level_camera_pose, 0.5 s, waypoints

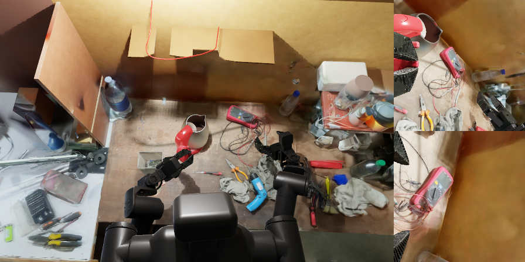R 333 1281 462, -25 57 78, 95 1 30, 95. L -19 1190 331, 61 53 58, 56 23 -79, 11. Camera 1462, 1 94 35, 100 -1 0
R583820365475557578595501530095 L495798333561553558556523421011

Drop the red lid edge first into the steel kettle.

L502786363565523573573510432000
